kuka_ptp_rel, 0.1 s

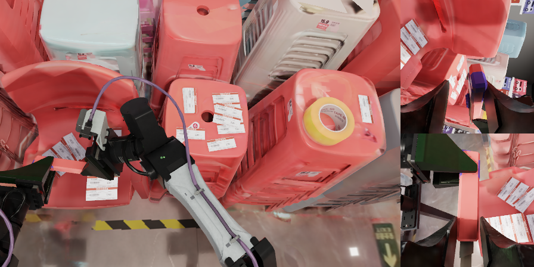R joints 31 107 95 -28 -53 -15, 330 106 278, -2 92 -38, 95 -10 -29, 30. L joints -1 52 33 -2 4 -83, 332 195 259, 93 -10 -35, 33 -13 93, 46. Camera 141 -26 975, 35 -18 -92, -7 -98 17

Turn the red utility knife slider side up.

R: PTP_REL {A1 0.00, A2 0.02, A3 -0.01, A4 0.01, A5 0.06, A6 -0.03}
R: GRIP(0.0)
L: PTP_REL {A1 0.01, A2 0.08, A3 0.07, A4 0.16, A5 0.10, A6 -0.01}
L: GRIP(0.0)
